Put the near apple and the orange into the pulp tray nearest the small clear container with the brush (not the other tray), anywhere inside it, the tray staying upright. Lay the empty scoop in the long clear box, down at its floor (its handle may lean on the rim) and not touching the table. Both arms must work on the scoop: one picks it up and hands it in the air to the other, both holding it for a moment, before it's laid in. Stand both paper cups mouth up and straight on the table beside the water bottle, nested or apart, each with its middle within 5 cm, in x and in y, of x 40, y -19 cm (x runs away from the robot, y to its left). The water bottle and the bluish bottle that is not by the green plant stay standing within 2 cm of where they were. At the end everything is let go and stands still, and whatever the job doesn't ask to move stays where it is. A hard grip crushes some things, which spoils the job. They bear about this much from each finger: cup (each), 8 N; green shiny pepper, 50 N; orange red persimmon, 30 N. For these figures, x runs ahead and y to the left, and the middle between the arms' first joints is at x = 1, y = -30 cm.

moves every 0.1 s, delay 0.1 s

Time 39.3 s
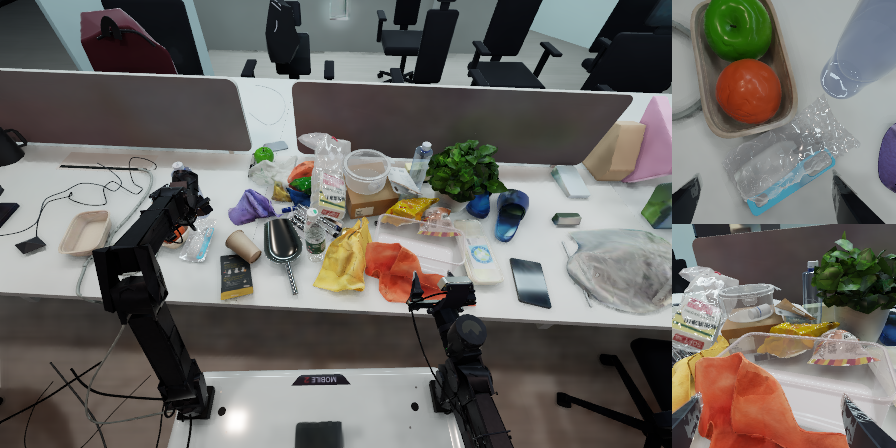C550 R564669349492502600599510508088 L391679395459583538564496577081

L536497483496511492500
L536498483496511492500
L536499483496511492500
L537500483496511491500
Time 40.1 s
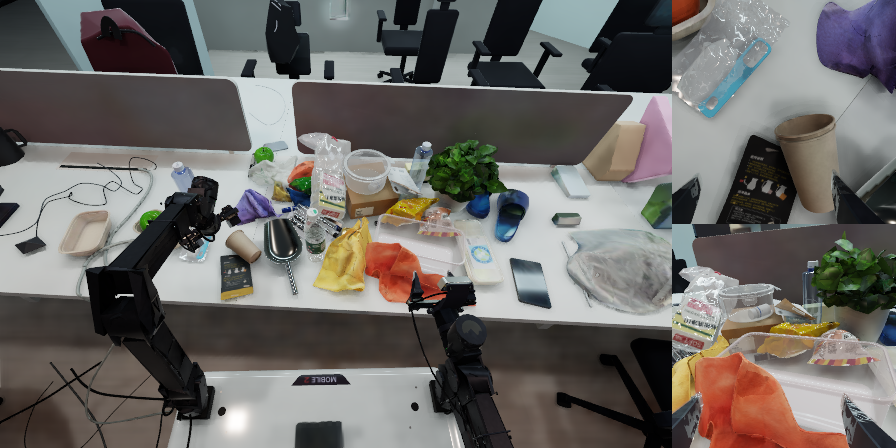C550 R564669349492502600599510508088 L419678384488591539581486557081

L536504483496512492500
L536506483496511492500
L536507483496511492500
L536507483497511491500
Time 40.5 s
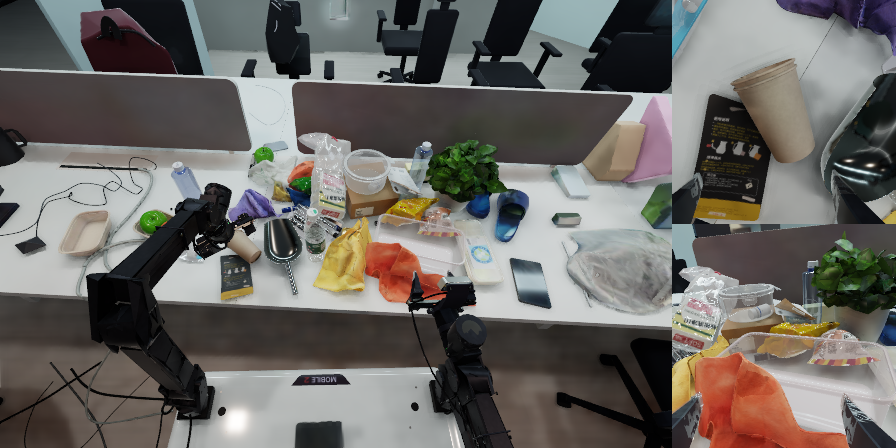C550 R564669349492502600599510508088 L432681378503593536586480546081

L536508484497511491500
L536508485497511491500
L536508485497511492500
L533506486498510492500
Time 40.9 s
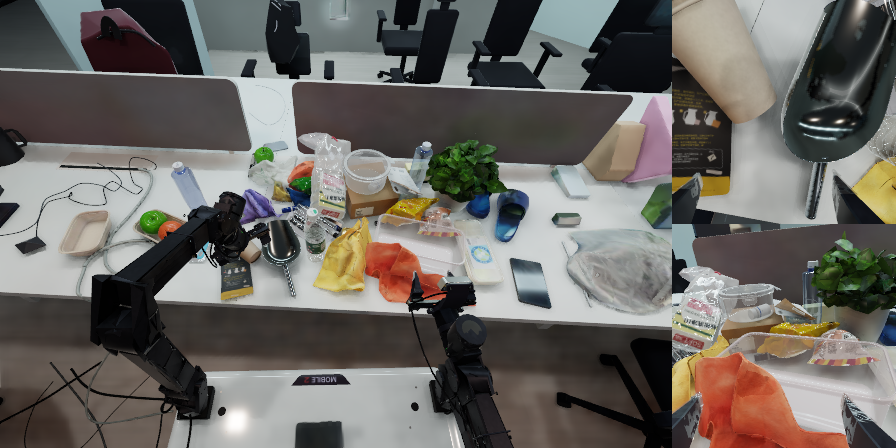C550 R564669349492502600599510508088 L446684372517594531590473535081

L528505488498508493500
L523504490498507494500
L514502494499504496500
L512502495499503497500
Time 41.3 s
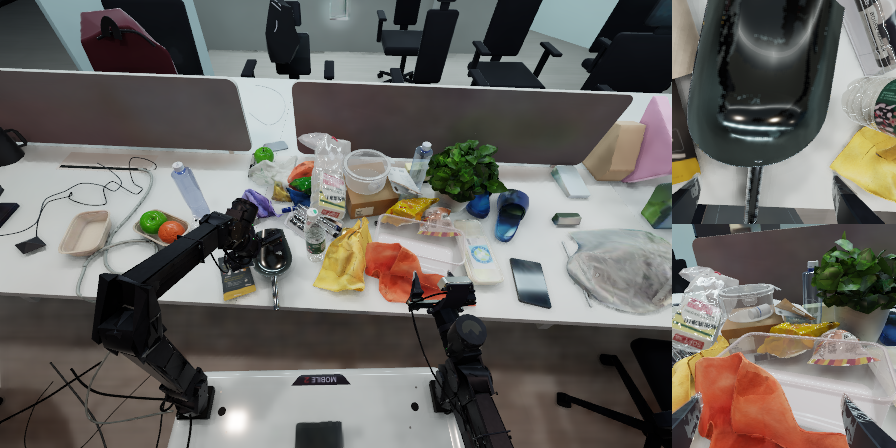C550 R564669349492502600599510508088 L454686369525593527590467528081

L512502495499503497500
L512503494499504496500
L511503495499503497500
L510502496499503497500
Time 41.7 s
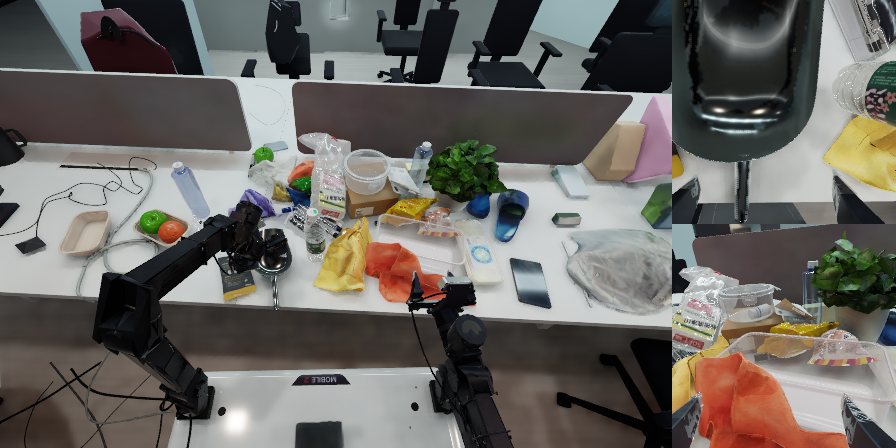C550 R564669349492502600599510508088 L458687367529592526590465525081

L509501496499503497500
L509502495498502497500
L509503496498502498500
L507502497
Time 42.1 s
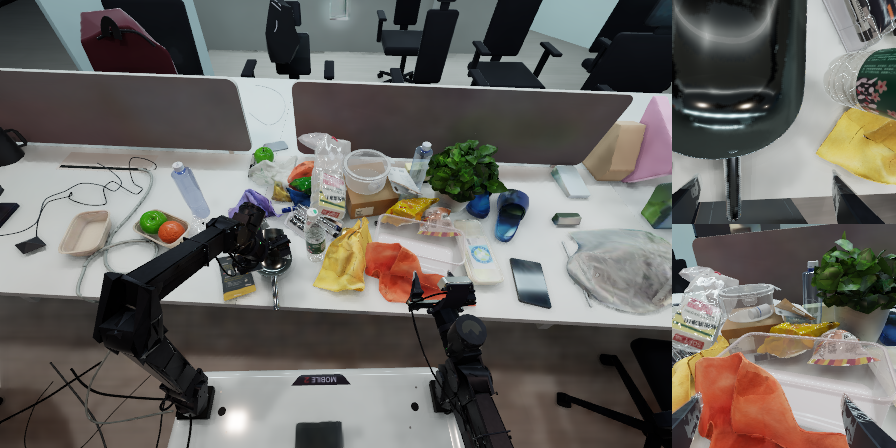C550 R564669349492502600599510508088 L461687366531592524590463522081

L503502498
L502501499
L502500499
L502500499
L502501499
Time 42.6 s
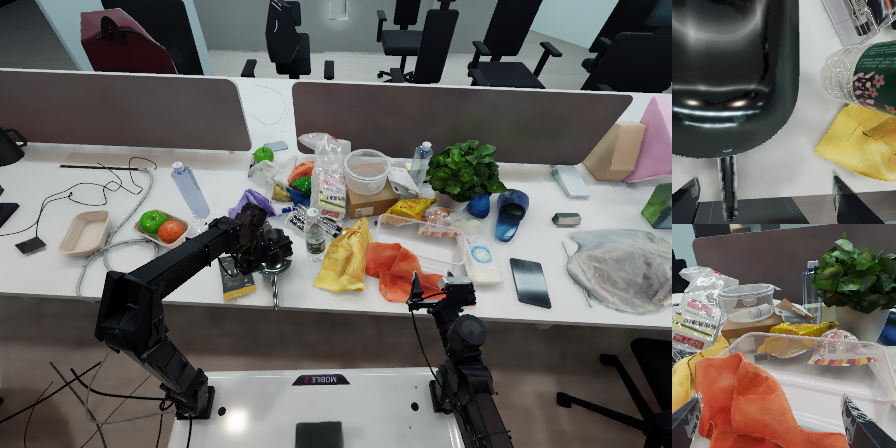C550 R564669349492502600599510508088 L461687366532592524590463522081

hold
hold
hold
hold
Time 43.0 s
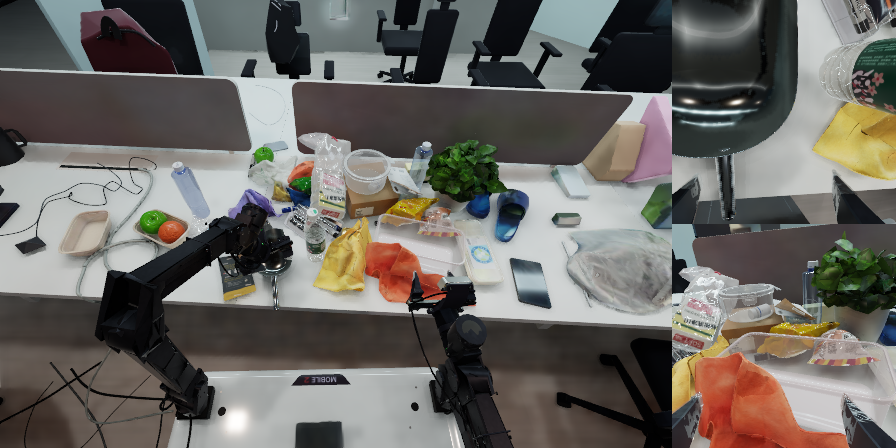C550 R564669349492502600599510508088 L462688366532592523590463522081

L491503490497505502462
L481506480494510504462
L479514476493512506477
L483519478494513506495
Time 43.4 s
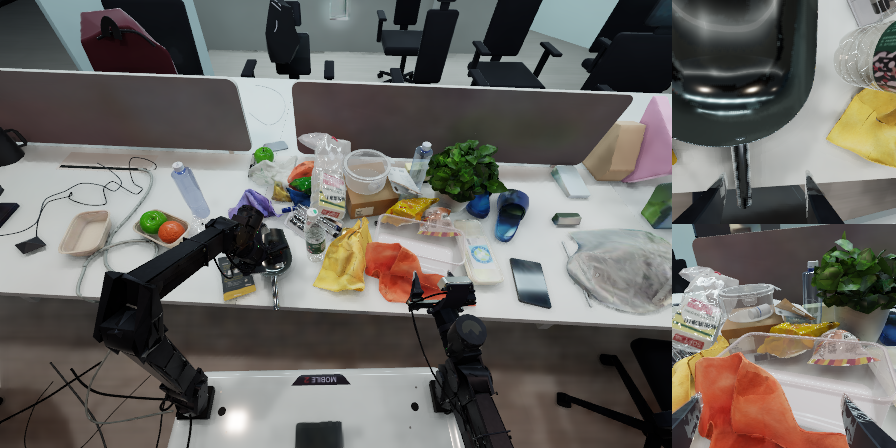C550 R564669349492502600599510508088 L457690361531594515593467517044

L494523487496509503500
L501524495498504501500
L505521500
L504511502
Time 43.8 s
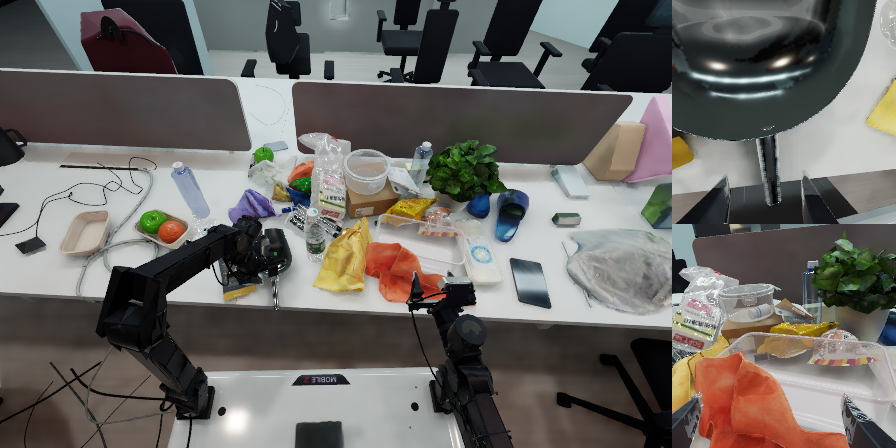C550 R564669349492502600599510508088 L456699357529595509595470511044

L503509502
L503510501
L503511500
L502509501
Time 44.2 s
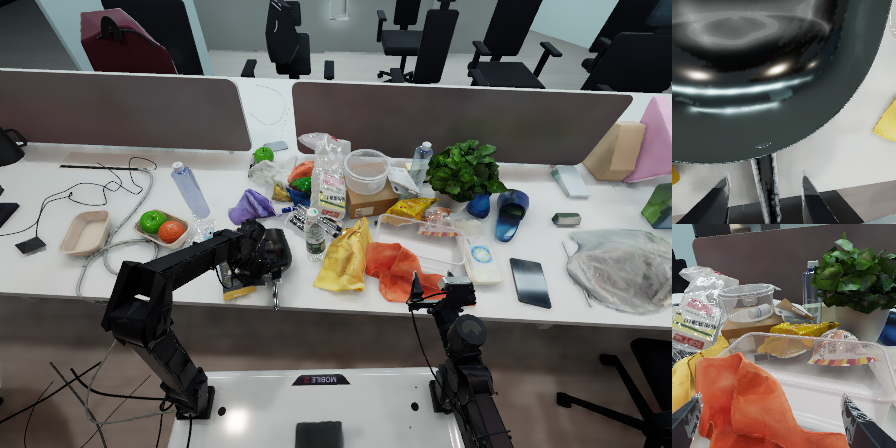C550 R564669349492502600599510508088 L457702358529595509595470510044

L502508501
L502508501
L502508500
L501507500
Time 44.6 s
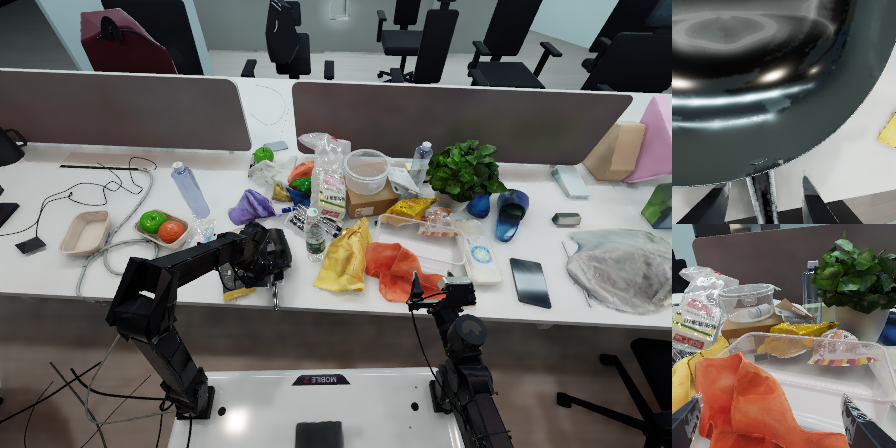C550 R564669349492502600599510508088 L458705358530595509595469510044

L500505500
L499502500
hold
hold
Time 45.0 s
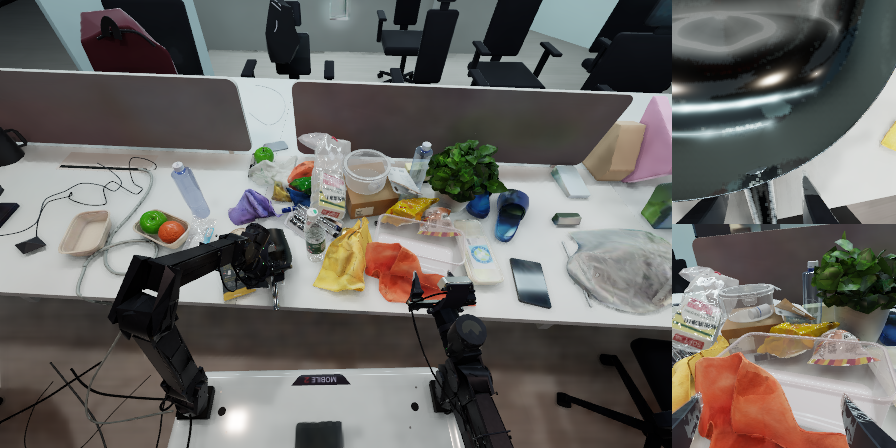C550 R564669349492502600599510508088 L458706358529595509595470510044

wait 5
R500500500500500500467 L499501500500501501460
R500500500500500500467 L500500500500501501460
R500500500500500500480 L500500500500500500471
L500500500500500500483
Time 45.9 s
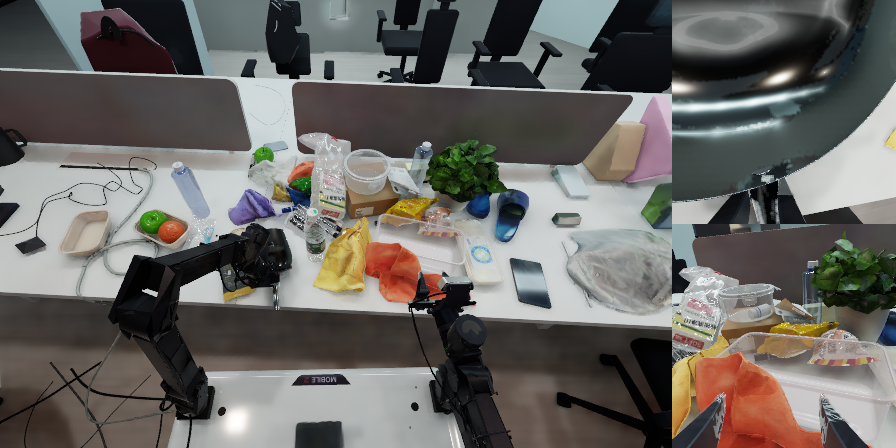C550 R564669349492502600599510508056 L458706358529595509595471510017

L501500500500500500483
L500500500500500500483
hold
R492496499500499497500 L500485500503497498490
R484492499500498494500 L499470499505493497490
R484490499500499493500 L499463500507492496490
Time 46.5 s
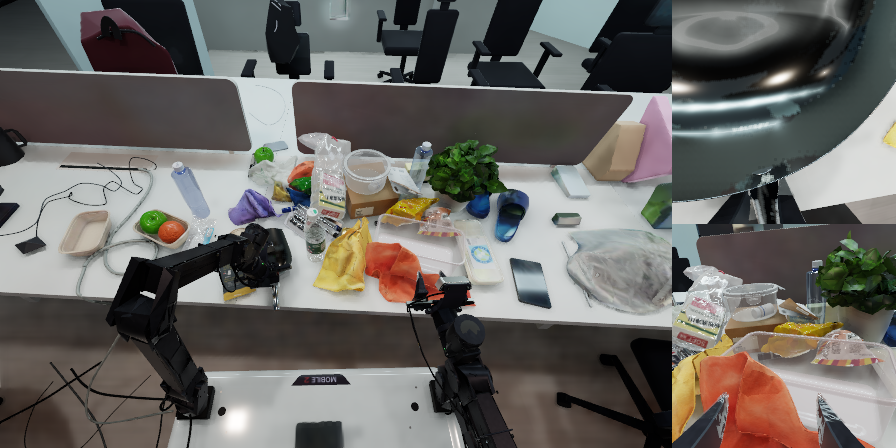C550 R560668348489503599599507511055 L458702358530595513594469513017

R486488499501501492500 L499462501507492496490
R485487498502501492500 L499462501506491496490
R486486498502500493500 L499463502506491497490
R486486499502500493500 L500462502507491497490
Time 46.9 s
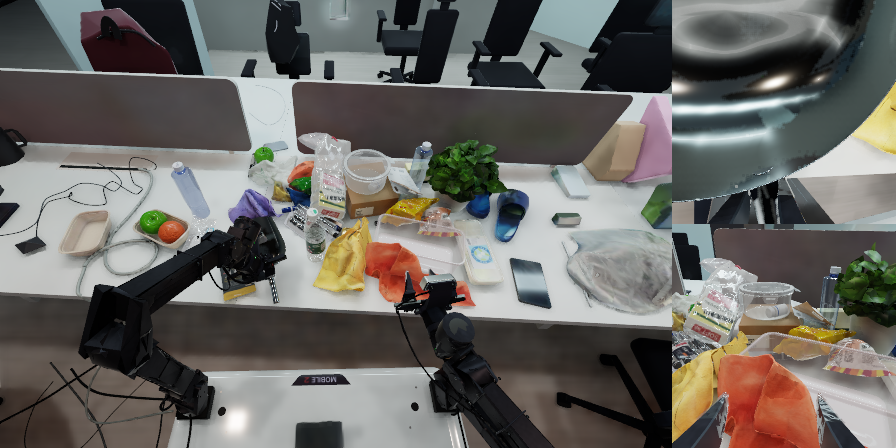C550 R553665347486504599599498514055 L457688357531592523591464520017

R484486499502500493500 L500460501508491496490
R485487499502500493500 L501461502507491496490
R486486499502500493500 L506461504507491496490
R484487499502500493500 L511462504507491496490
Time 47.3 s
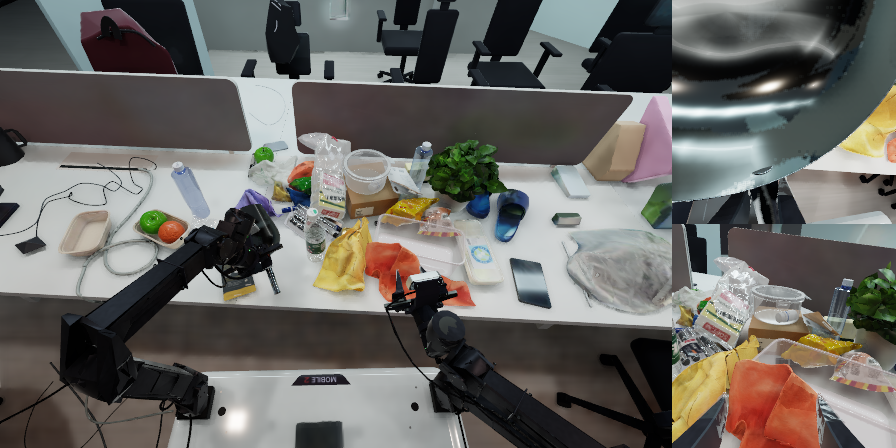C550 R546661347484504599598488516055 L458675357532589533587459526017

R484488499502500493500 L512464504507492496490
R481486499502499492500 L516467506507493497490
R476485499501498491500 L520470506506493498490
R473485499501498490500 L525473507505494498490
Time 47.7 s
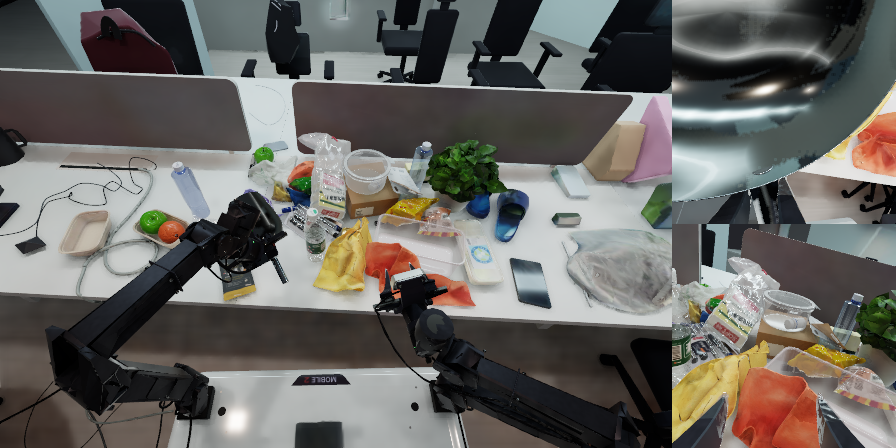C550 R537658346481505598595476519055 L465663358532585542584454530017

R473486499502498489500 L527477508505494498490
R473487499502498489500 L528480509504494498490
R473487499502498489500 L529480509504495498490
R472488500501498489500 L529481510504495498490
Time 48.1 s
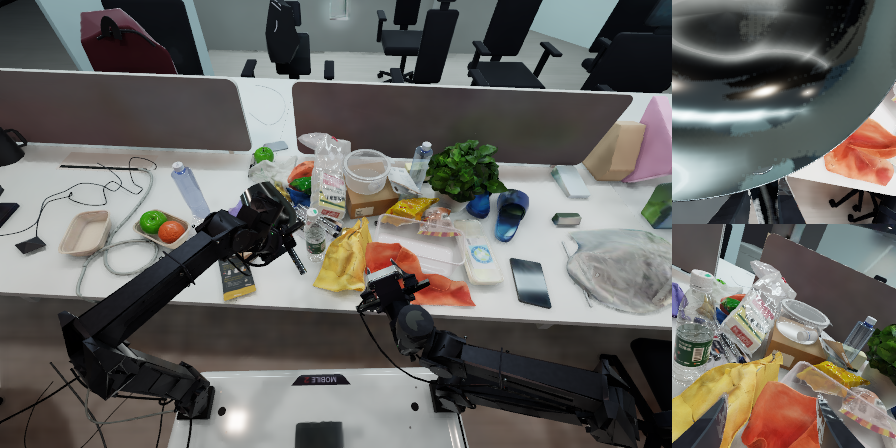C550 R526654345478507597589461523055 L476656360531584545581452533017

R472489500501498489500 L530481509505495498490
R484493500501499493500 L517487507504496499490
R486495500501499494500 L515488507504496499490
R484494500501499494500 L516486508504496499490
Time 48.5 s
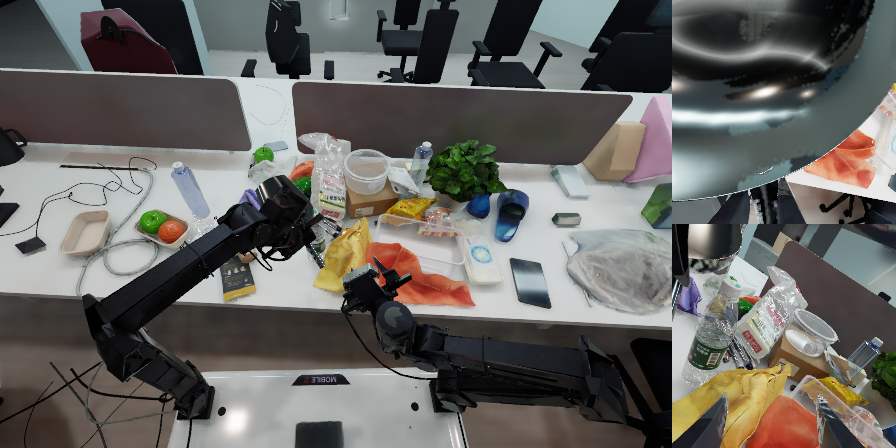C550 R517651345476509597584451525055 L485653362530583548580451535017

R482493500501499494500 L519485507504497498490
R490495500501500496500 L510489506503498499490
R493495500501500497500 L507491506503497499490
R492495500500500497500 L508490506503497499490
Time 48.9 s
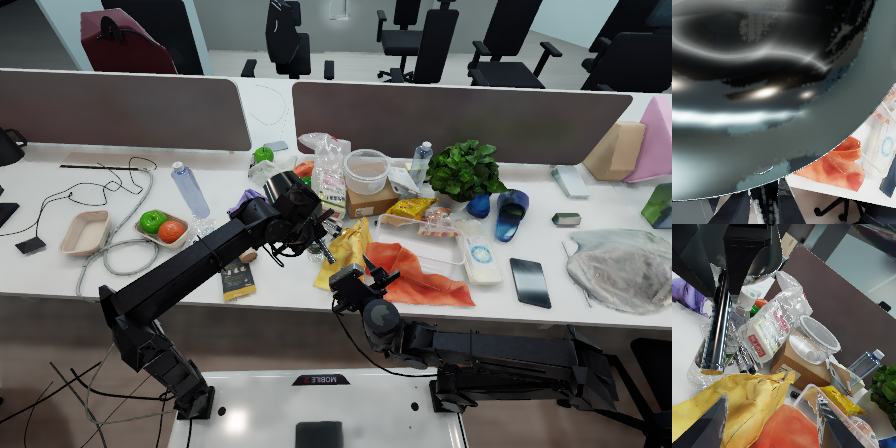C550 R512650345475509596580446526055 L491650363530582549579450535017

R491495500500499497500 L509489506504497499490
R493498500500500496500 L508490505504498499490
R494499500500500496500 L506491506503498499490
R494498500500500497500 L506491506503498499490
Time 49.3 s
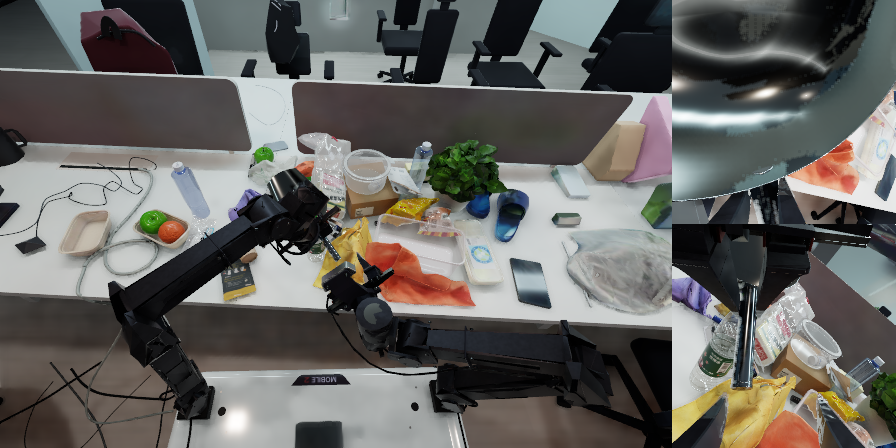C550 R508649345474510596577443527055 L494649363529581550579450536017

R494497500500500497500 L506491506504498499490
R495497500500500497500 L505491505504498499490
R498499500 L503492505503498499490
L501493505503498499490
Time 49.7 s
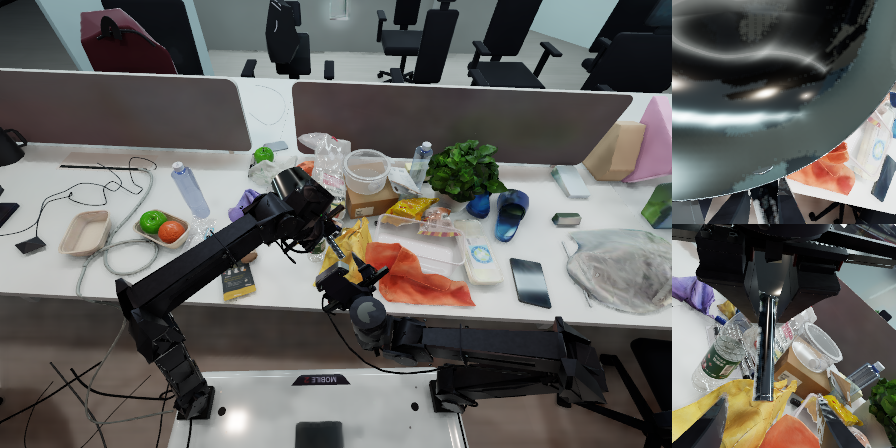C550 R506649345474511596576441528055 L496648364529581551578449536017

L499494505503498500490
L499494504503499500490
L499494504503499499490
L500493504503499499490
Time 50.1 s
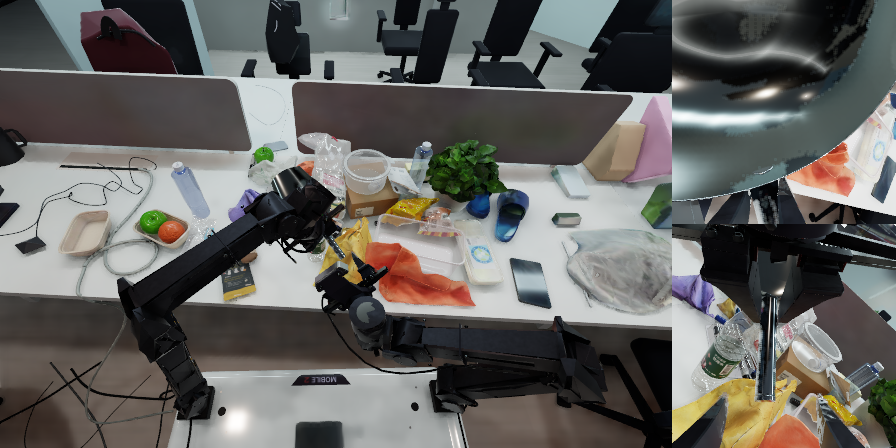C550 R506649345474511596575440527055 L496648364529581551578450536017

L500494504503499499490
L500495503
L500497502
L500497501
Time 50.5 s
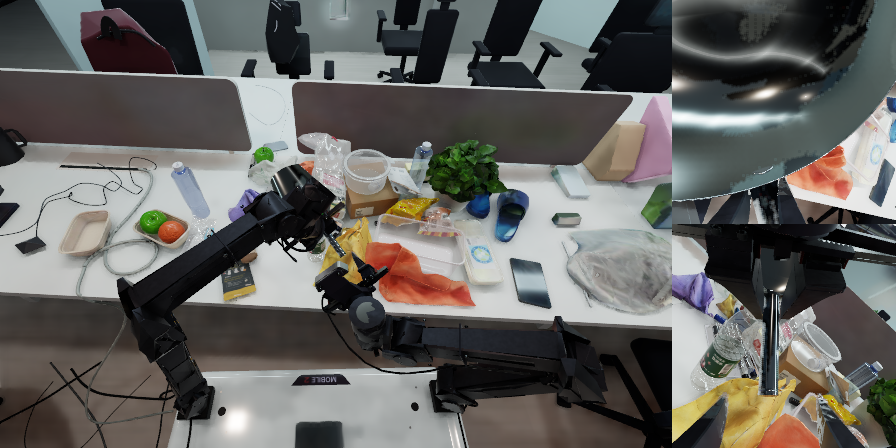C550 R507648345474511596575440527055 L496647365529580553578449536017

L500498500
hold
hold
hold
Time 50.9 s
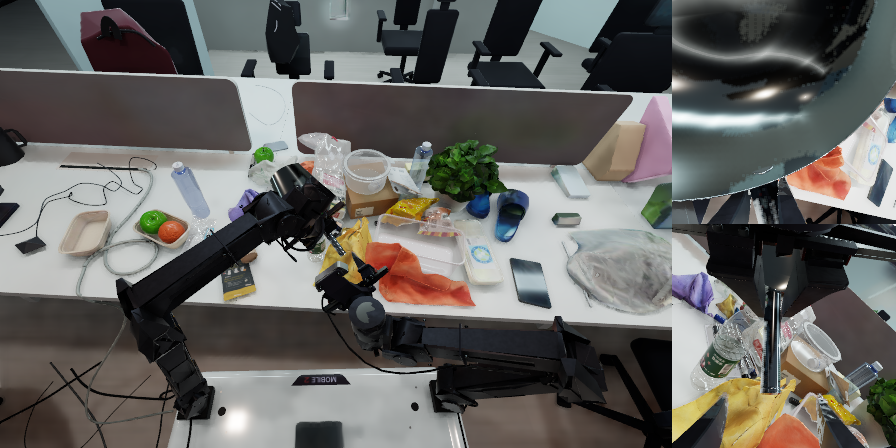C550 R507648345474511596575440527055 L496646365529580553578448536017

hold
R498502510
R496504518
R494503519
R494500511
R495499509
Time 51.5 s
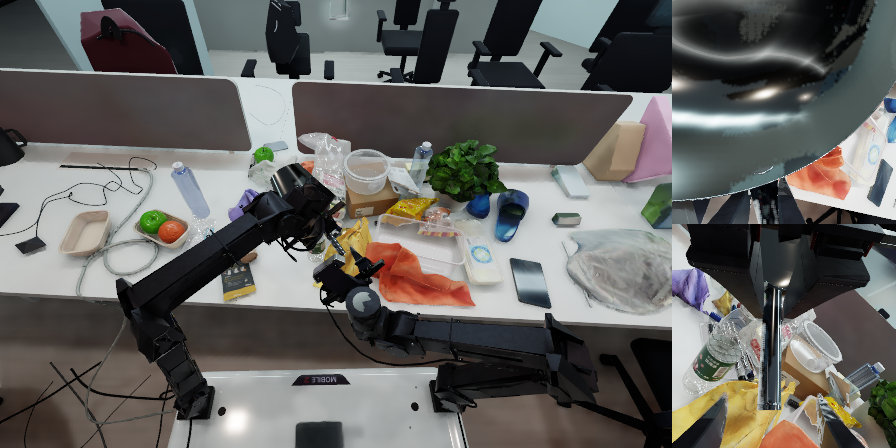C550 R505650351475512596575439527055 L496646365529580553578448536017

R496500510
R496501510
R496500508
R496499507
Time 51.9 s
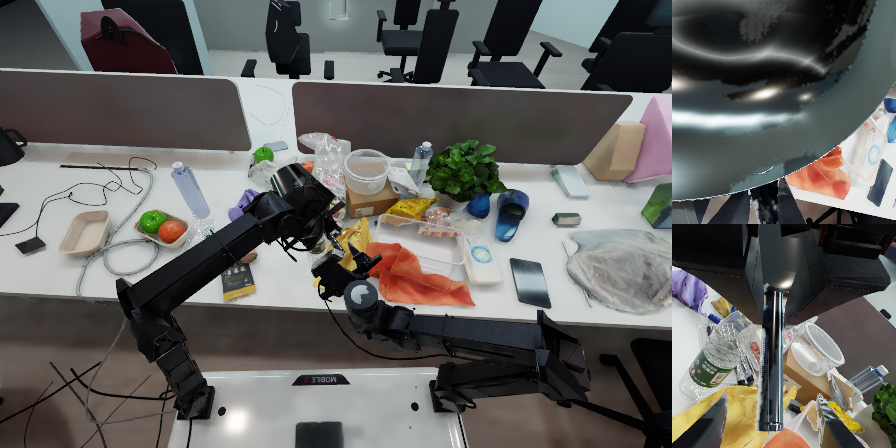C550 R504651354475512596575439527055 L496646365529580553578448536017

R496499507
R496500508
R497500506
R497499503
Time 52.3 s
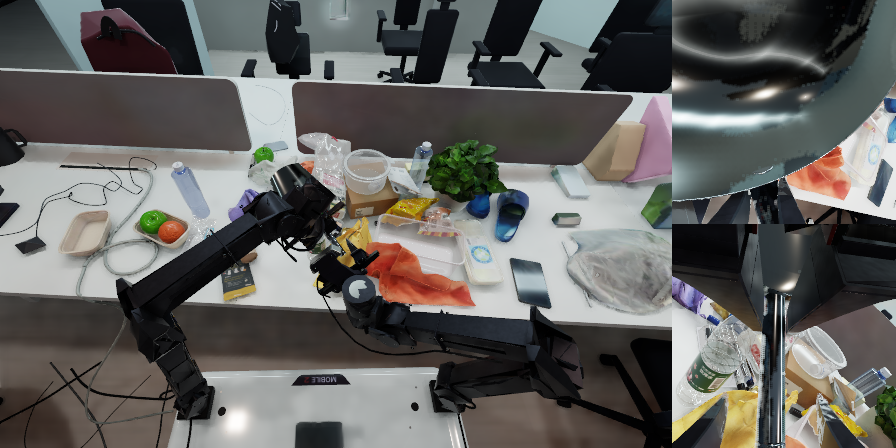C550 R504652357475512596575439527055 L496646365529580553578448536017

R498498501
R498498501
R499498501
R499498500
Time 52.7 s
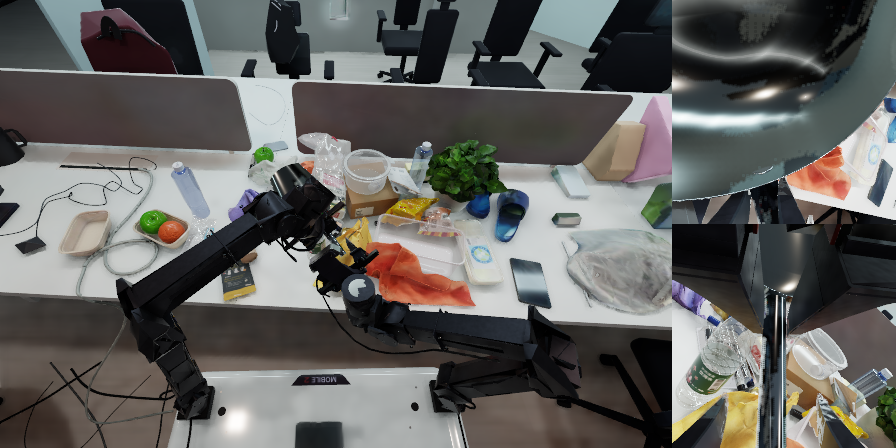C550 R503652357475512596575440527055 L496646365529580553578448535017

hold
hold
hold
hold
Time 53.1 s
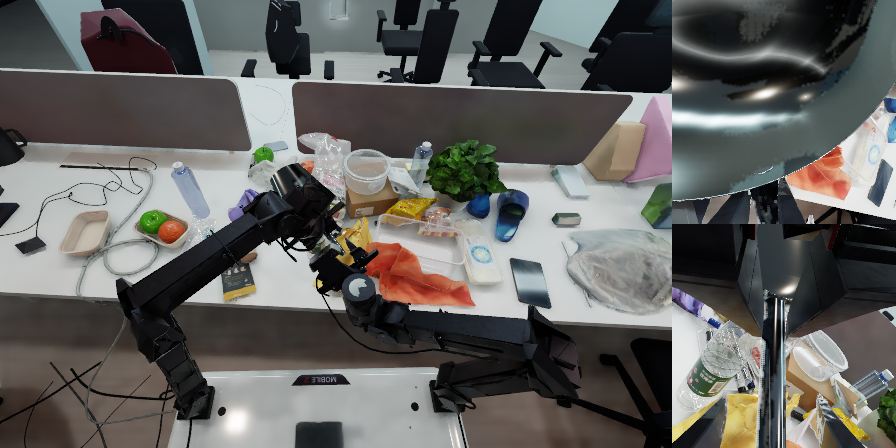C550 R503651357474511596575440527055 L496646365529580553578448535017

R500500500500499500460
R500500500500499500460
R500501500500500500460
R500501500500500500477
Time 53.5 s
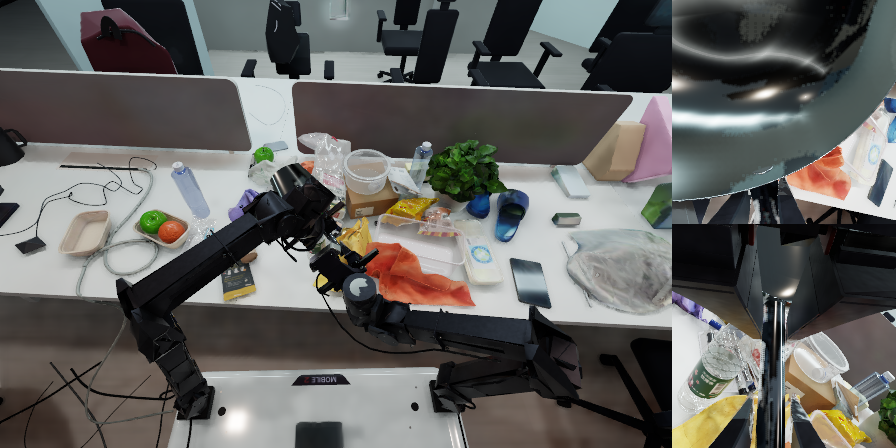C550 R503651357473511596575440528017 L496646365529579553578448535017

R501501500500501500483
R501501500500501500483
R501501500500501500483
hold
hold
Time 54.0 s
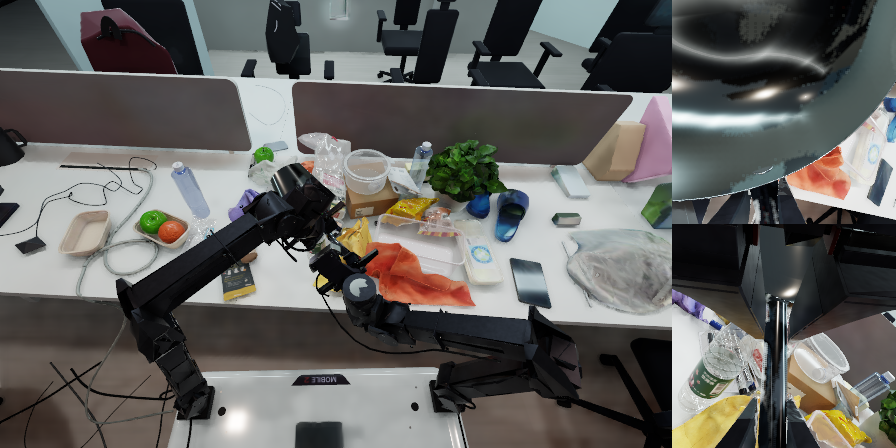C550 R503651357473511596575440528017 L496646365529579553578448535017

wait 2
L500500500500500500540
L500499499500500500540
L495489492500500500540
R499495501 L491479485499500500534
